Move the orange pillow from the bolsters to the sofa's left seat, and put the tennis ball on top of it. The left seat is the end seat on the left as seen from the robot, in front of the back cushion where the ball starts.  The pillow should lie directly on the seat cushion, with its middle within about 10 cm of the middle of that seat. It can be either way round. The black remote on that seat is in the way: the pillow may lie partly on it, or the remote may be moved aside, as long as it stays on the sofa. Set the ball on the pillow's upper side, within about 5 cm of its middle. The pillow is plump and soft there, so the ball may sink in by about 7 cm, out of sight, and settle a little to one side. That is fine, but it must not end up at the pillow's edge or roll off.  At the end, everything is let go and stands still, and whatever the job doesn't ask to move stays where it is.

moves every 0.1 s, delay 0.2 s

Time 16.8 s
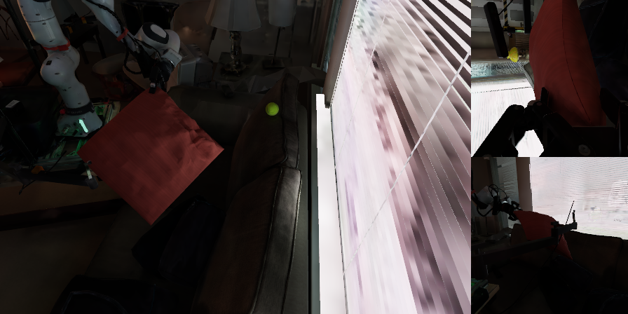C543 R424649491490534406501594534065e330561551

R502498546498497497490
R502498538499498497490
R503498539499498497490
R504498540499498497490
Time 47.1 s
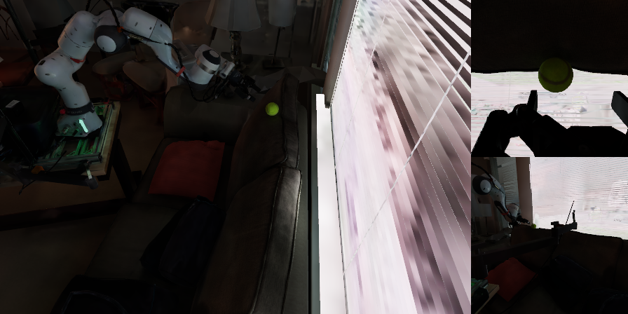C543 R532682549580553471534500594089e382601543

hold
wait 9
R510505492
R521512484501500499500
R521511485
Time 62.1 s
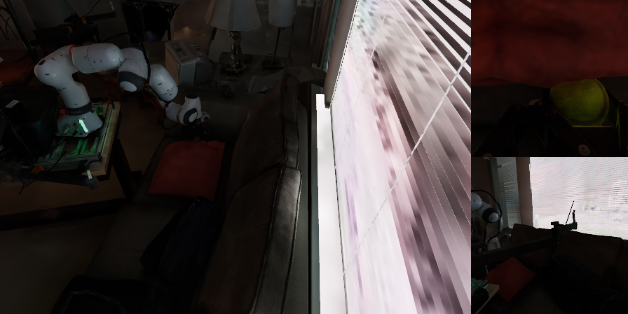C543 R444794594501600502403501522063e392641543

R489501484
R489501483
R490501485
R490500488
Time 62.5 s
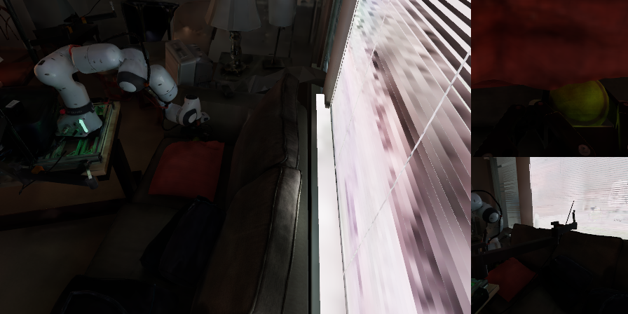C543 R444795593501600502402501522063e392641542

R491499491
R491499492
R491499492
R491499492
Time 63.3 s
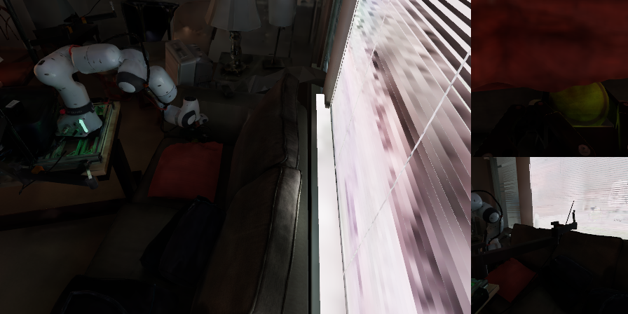C543 R442796591501600501402501520063e392641541

R501494498
R501496499
R500498500
hold
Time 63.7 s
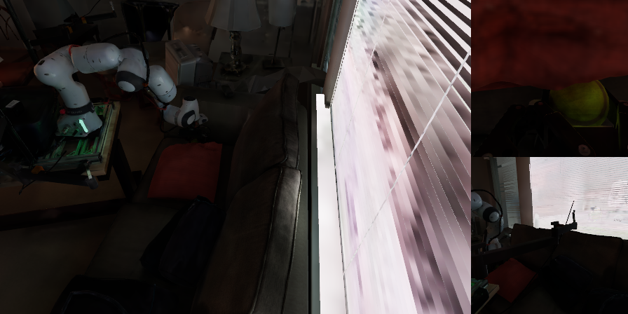C543 R441795590501600501402501520063e392640541

hold
hold
hold
R501501501
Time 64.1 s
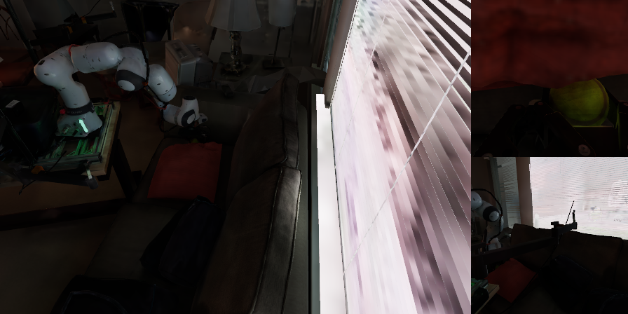C543 R441795590501600501402501521063e392639541

R501501501
R501501501
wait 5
R501501496
R500502492
R499502488
R498502485
R499501488
R499500492
R501497505
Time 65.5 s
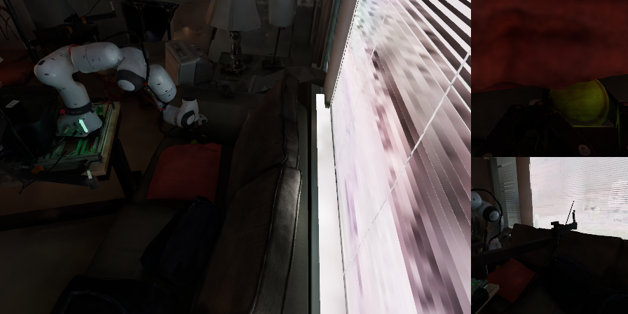C543 R441795587501600499402501521063e392639541

R503494516
R504480519
R504465521
R503449512
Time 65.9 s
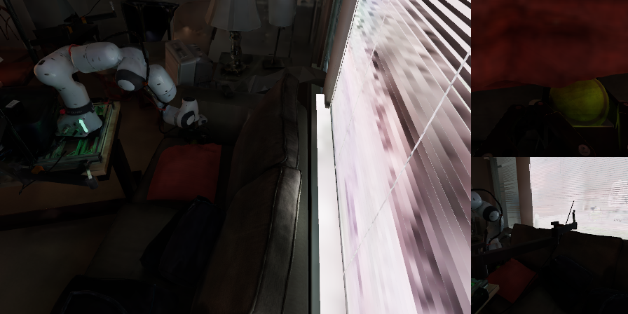C543 R441795588501600500402501521063e392638541

R498437501
R494428486
R490422475500501503490
R487441476500500504490
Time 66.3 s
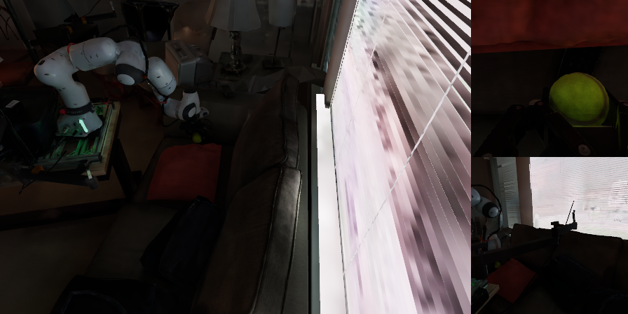C543 R445784593504600501402504520063e391631541

R484462482500499504490
R483481491500498504490e492479491
R485493499501498504490
R488496502501498504490
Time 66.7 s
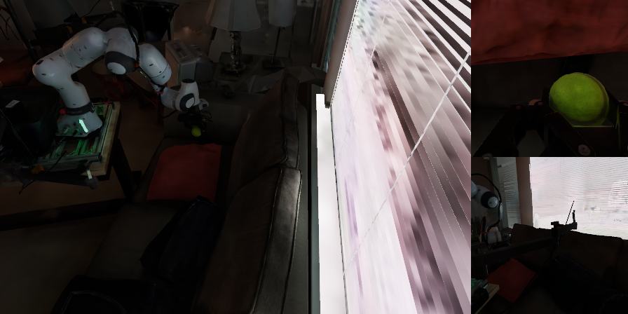C543 R446768586504600499403504523063e388617536

R493496502501497503490
R496495501501498502490
R499495500
R500496499
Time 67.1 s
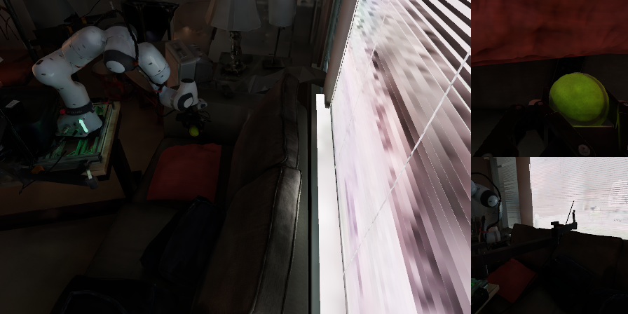C543 R442768587501600500402501522063e387615536

R500498498
hold
hold
hold
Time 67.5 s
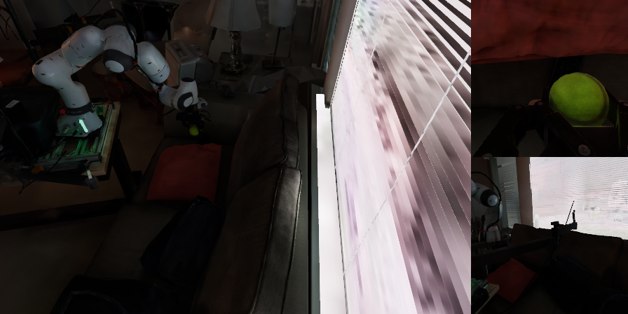C543 R442766587501600500402501521063e387615535

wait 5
R498497487
R495493472
R493489459
R491486450
R490484449
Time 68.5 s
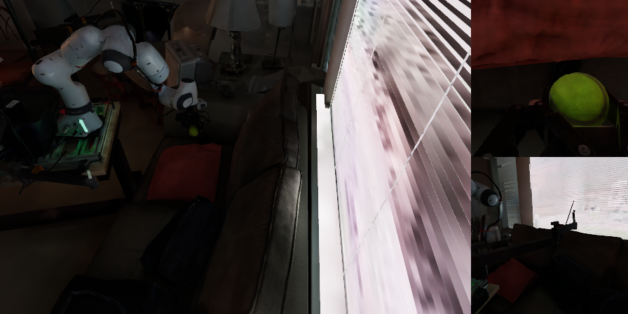C543 R441766583500600500402500522063e386614533

R489483451
R489483453
R489483454501498498490
R489483455501498498490
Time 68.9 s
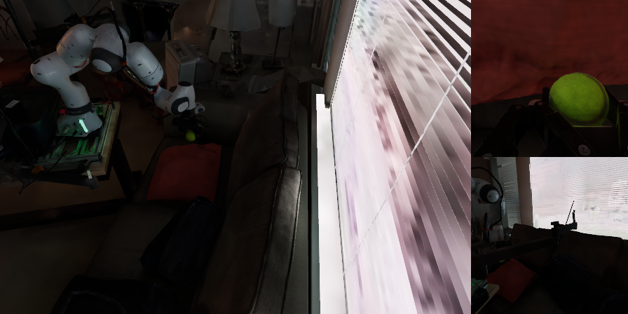C543 R439763568499600500403499523063e382609524

R490483455501498497490
R490484454501499497490
R491485455
R491498457
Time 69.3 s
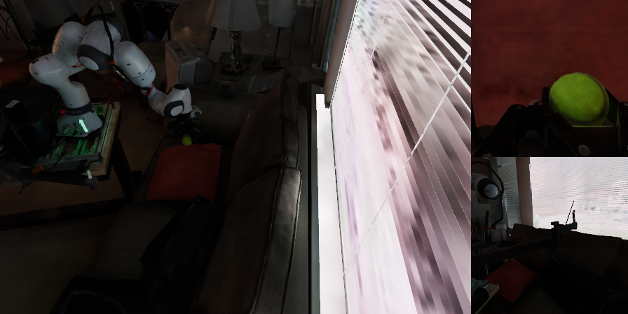C543 R436759554499600500402499522063e376604517

R492511460
R494516470
R498526482501498498490
R502533493502498498490
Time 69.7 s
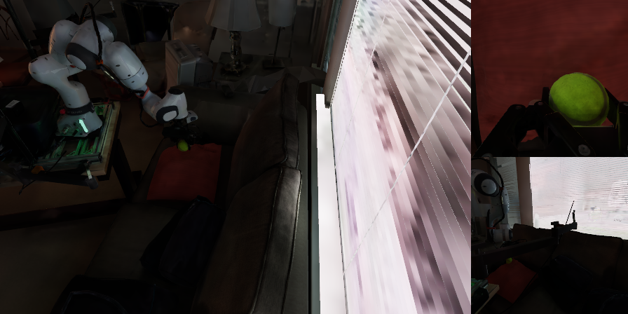C543 R433758540499600499403499523063e372602512

R505537499502498498490e518530503
R509533501502498497490e517528505
R511531502501498497490
R512528502501498497490
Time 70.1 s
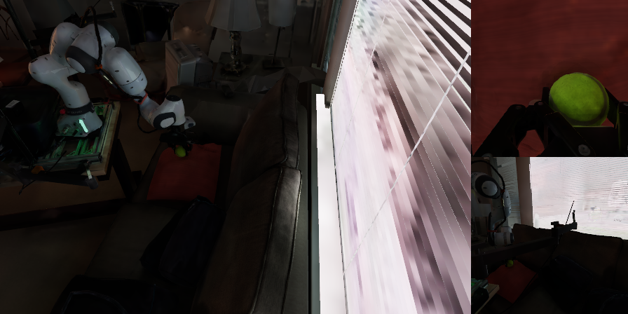C543 R430764536498600499403498523063e373605510

R512526501501499497490
R511524500501499497490
R510523500501499496490
R510521500500499496490
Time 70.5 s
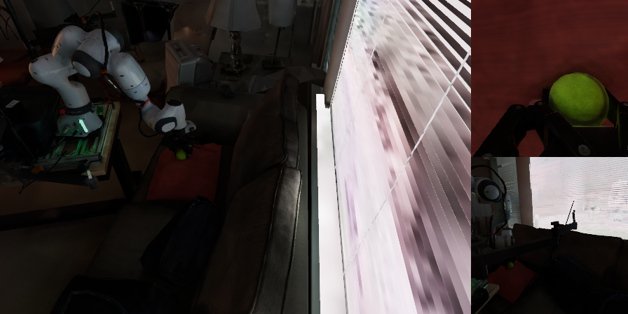C543 R430770536498600500402498522063e376610511

R509521501500499497490
R509520502
R509518502501500497490
R509515502500501497490
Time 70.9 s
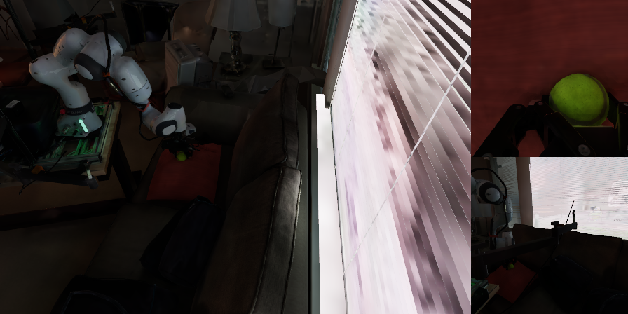C543 R430773536498600500402498521063e377613511

R508513501500501497490
R508511501500501497490
R508510502500500497490
R508510502501500497490
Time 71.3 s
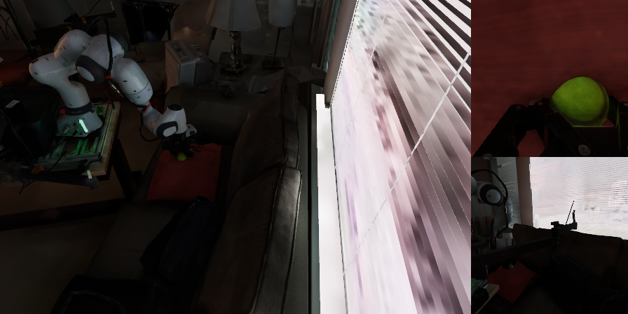C543 R430775536498600500402498521063e378615511

R506509502
R504507501
R503504500
hold
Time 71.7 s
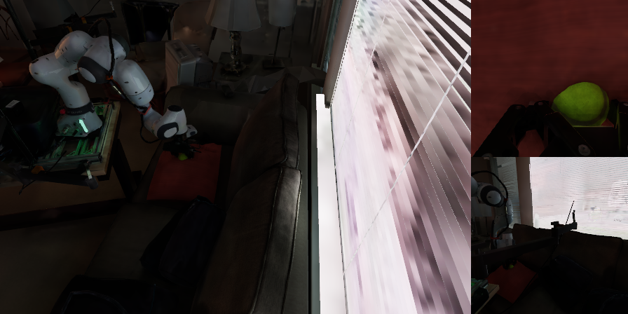C543 R432777536500600500402500521063e379616512

hold
R500498500
R499498500
R498498500
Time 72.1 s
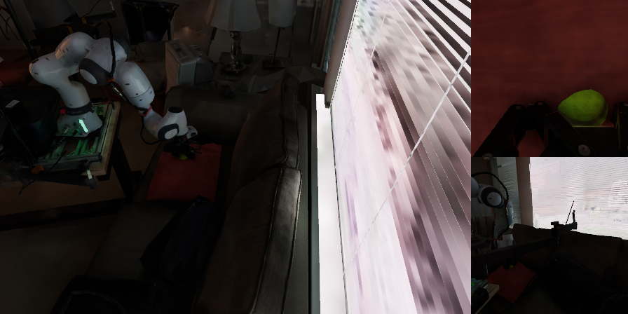C543 R433778536501600501402501521063e379618512

R498498500
R498498500
R498498500
R498498500
R498498500
R498498500
R498498500
R498498500
R498498500
R499498500
R499498500
R500498500
R500499499
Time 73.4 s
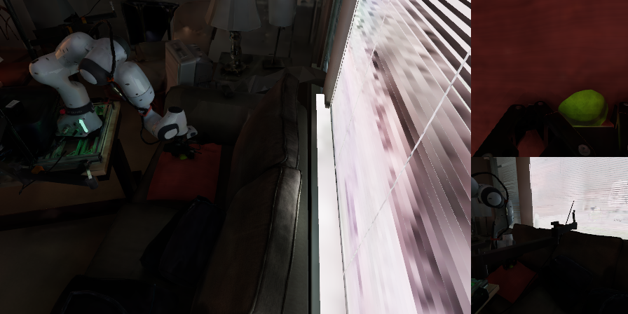C543 R432778536501600501402501521063e379618512

R500502499
R500504499
R500506499
R500508499
R500510499
R500511500
R500513501
R501514501
R501516502
R502517502
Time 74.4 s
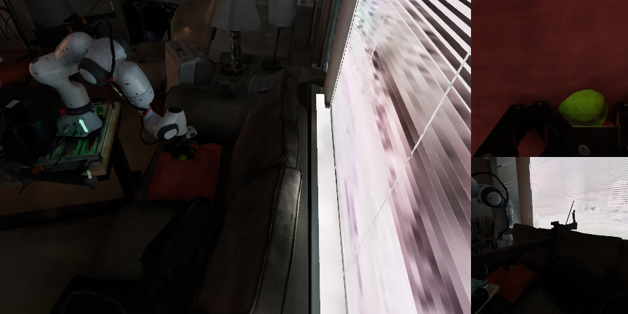C543 R432778535501600500402501520063e379617512

R503517502
R505518502
R506518501
R507519501
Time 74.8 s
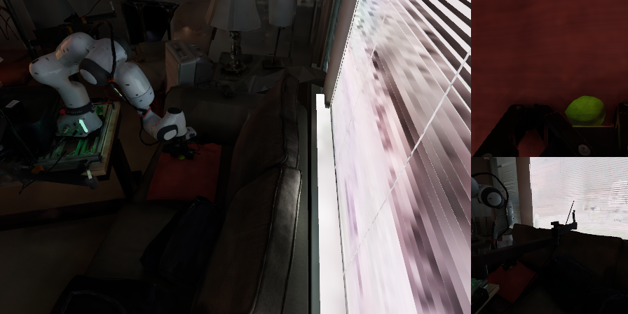C543 R431779535500600500402500520063e380618512

R507519501
R500500500500500500490
R500500500
hold
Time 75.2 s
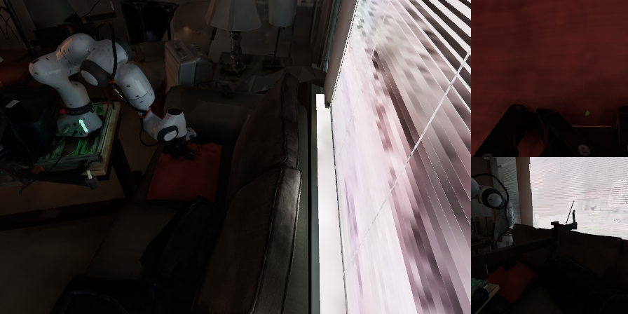C543 R430781535500600500402500520063e380619512

hold
hold
hold
R500501500500500500526
R500501500500500500526
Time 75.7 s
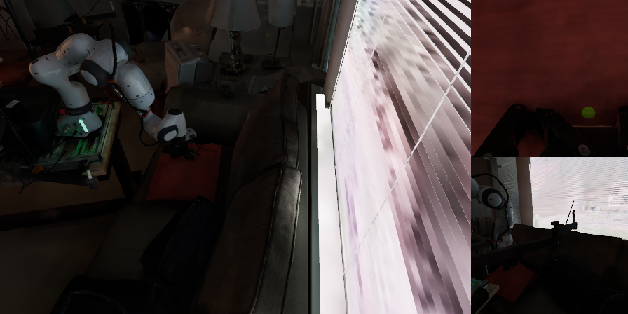C543 R431781535500600500402500520063e380619512

R500501500500500500526
R500501500500500500520
R500501500500500500512
hold
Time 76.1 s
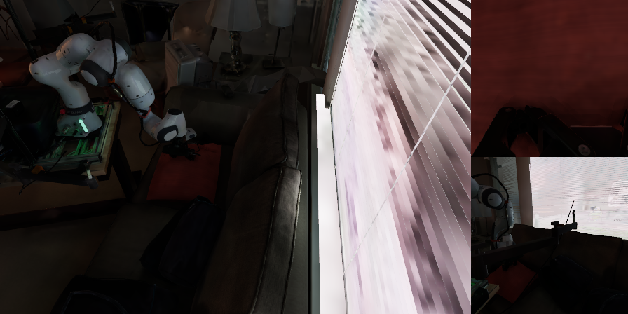C543 R430781535500600500402500520082e380619512

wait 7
R500485500
R500469500
R498450500
R496435500
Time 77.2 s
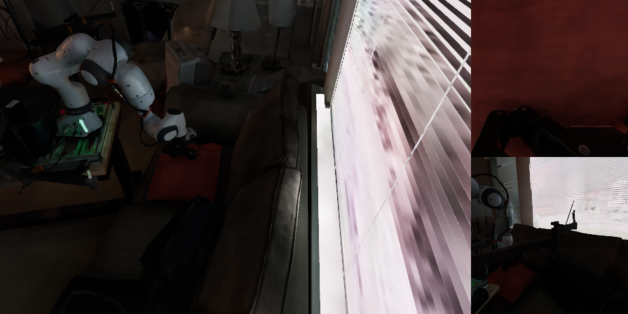C543 R431780535500600500402500520089e379618512

R490425499
R484420498499499503500
R480418498499498503500
R477418498498498503500
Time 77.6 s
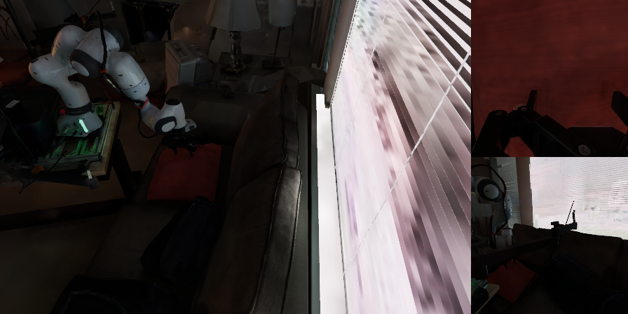C543 R433765537503600502403502522089e374607511

R476419497498497503500
R476420497498497503500
R479442496498497503500
R482464494498497503500
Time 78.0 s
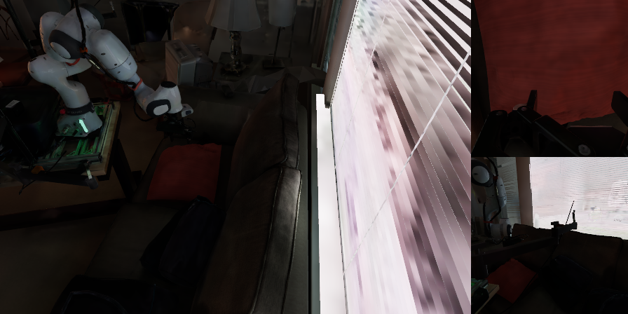C543 R431742538503600502403502523089e362590512

R486483495498497503500
R491493498500498503500
R495496499500498502500
R498495498
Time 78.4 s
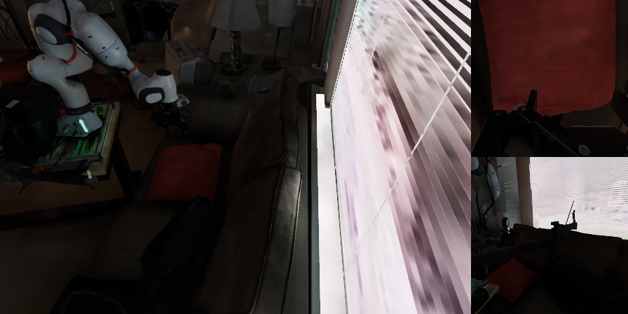C543 R427732537502600500402502522089e353580515

R500495498
R500495498
R500497499
R500498499
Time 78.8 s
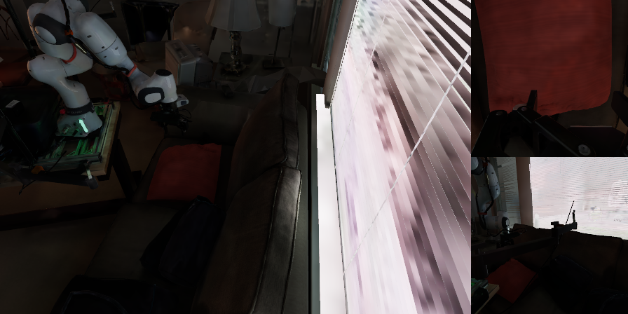C543 R426731537500600501402500521089e353580515

hold
hold
hold
hold
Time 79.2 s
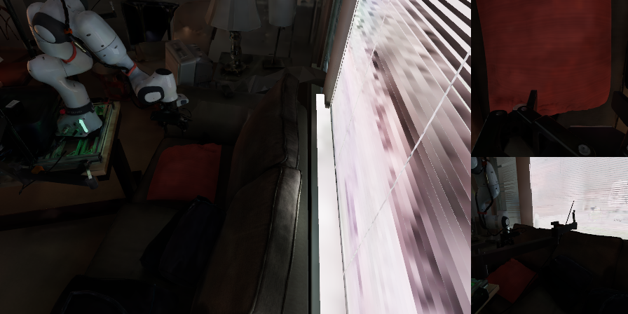C543 R426730536500600500402500520089e352579515

hold
hold
hold
hold
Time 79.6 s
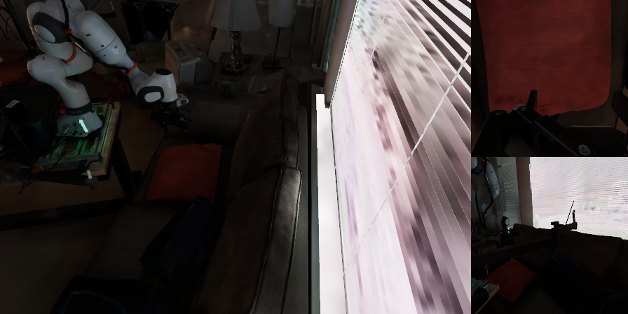C543 R426730536500600500402500520089e352579515

hold
hold
hold
hold
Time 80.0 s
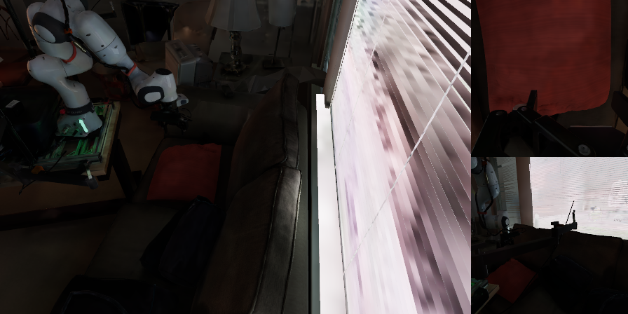C543 R426730536500600500402500520089e352579515

hold
hold
hold
hold
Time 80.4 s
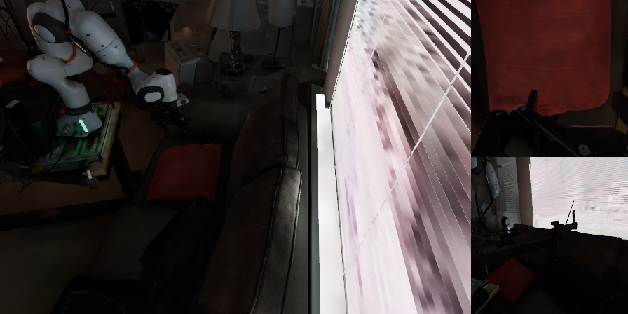C543 R426730536500600500402500520089e352579515

done
